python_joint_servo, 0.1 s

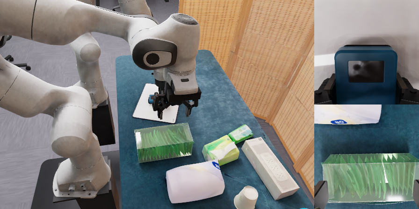R joints 0 -41 0 -155 0 112 46, 320 -248 293, -3 -1 -100, -100 0 3, 85. L joints 22 10 -32 -158 28 166 -71, 362 148 21, 0 2 -100, -18 -98 -2, 50. Camera 163 -773 839, 14 73 -67, 98 -18 1
right.servo_j([0.001, -0.716, 0.005, -2.697, -0.008, 1.947, 0.796])
right.gripper.move(0.085)
left.servo_j([0.379, 0.182, -0.552, -2.764, 0.481, 2.894, -1.240])
left.gripper.move(0.050)

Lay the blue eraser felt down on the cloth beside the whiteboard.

left.servo_j([0.484, 0.093, -0.746, -2.764, 0.191, 2.822, -1.088])
left.gripper.move(0.010)
